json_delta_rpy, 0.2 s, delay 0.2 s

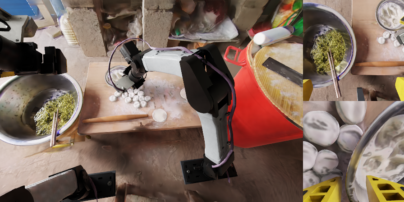R 424 49 39, 30 27 -92, 68 61 40, 27. L 273 272 314, 44 -1 -90, 1 -100 1, 94. Camera -10 39 601, 49 -13 -86, -13 -99 7

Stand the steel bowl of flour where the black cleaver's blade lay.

{"right": {"position": {"x": 0.5, "y": -0.3, "z": 0.3}, "grip": 0.29}}
